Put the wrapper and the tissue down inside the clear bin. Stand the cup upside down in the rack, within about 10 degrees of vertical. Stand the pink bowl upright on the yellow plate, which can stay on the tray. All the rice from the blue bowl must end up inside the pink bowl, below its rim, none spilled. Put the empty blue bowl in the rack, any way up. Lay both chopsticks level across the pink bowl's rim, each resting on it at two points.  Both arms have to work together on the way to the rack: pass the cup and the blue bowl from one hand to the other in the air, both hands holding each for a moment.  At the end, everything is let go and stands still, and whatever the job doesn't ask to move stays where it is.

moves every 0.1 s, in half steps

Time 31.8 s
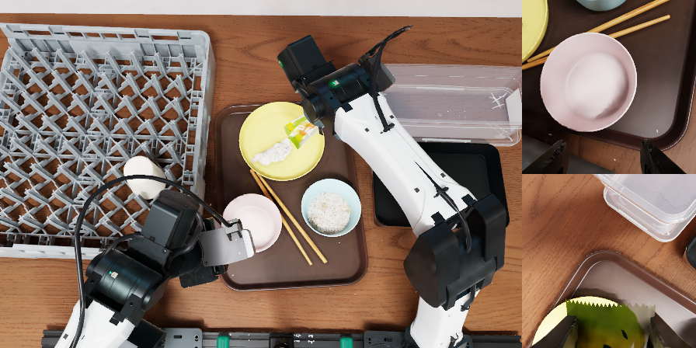C571 R542685345535584543556518419033 L486693279548582531526520406041

R655448522505542512500 L543524465501502494500
R668478527501544512500 L515508490504492496500
R660496528499540512500 L503514494500492498500
R652506529499538512500 L495520492496494500500
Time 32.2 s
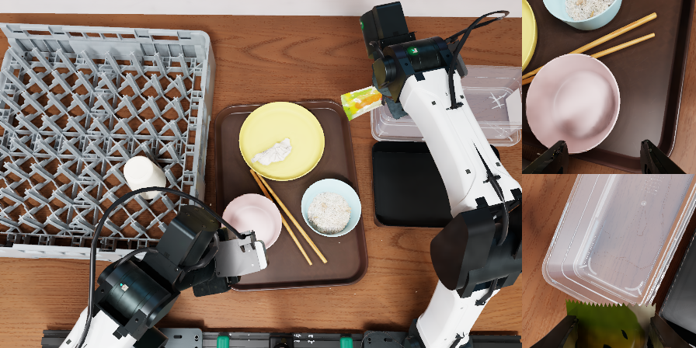C571 R571682351540585534532521408033 L490692277551580533526522406041

R650518529497534512500 L495520492
R648530529497534512500 L495520490
R646532529499532512500 L495520490
R636532530501530512500 L497516492
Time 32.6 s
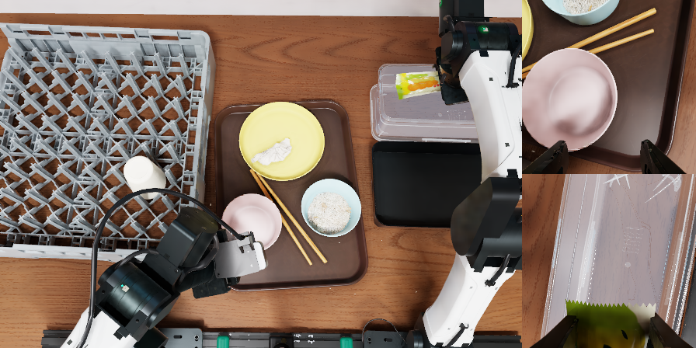C571 R598687356541588524510522403033 L490694277550580532527520406041

R628534529501528512500 L500508496
R585526521501520510500
R544520514499510508500
R511508507498504504500
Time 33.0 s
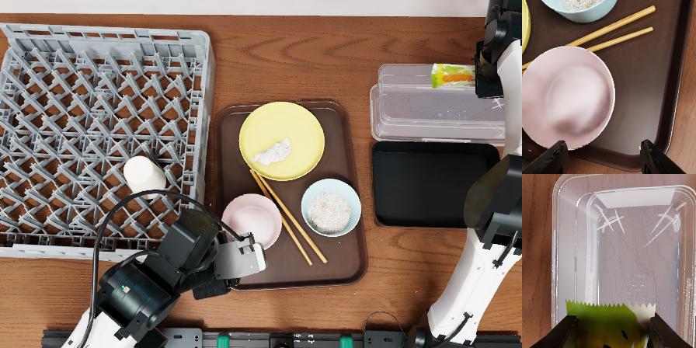C571 R613691360540589520497523403033 L490695276550581532528520406041

R494500505
R496500500
R496500498
R496500498
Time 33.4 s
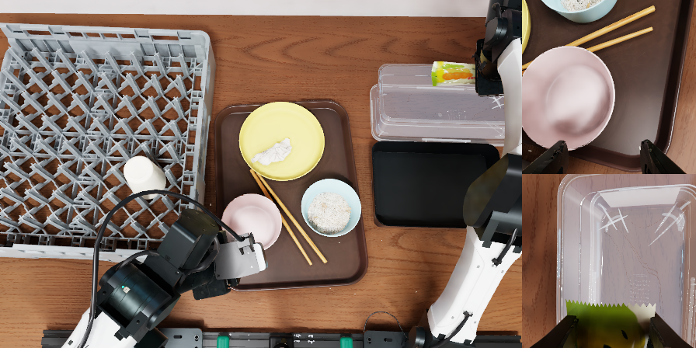C571 R613691361540590520497523403033 L490695276550581532528520406041

R496502498
R496502498
R496502500
hold
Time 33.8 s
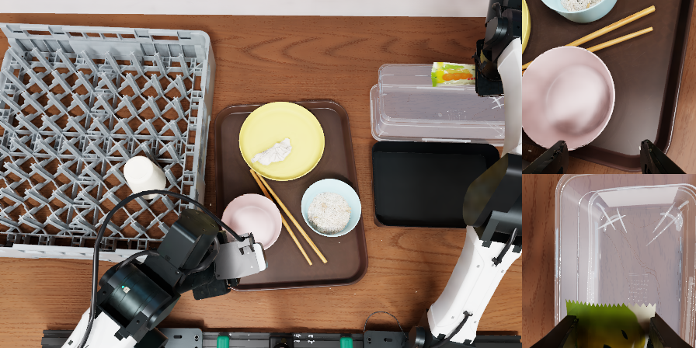C571 R613691360540590519497522403033 L490695276550581532528520406041

hold
hold
hold
hold
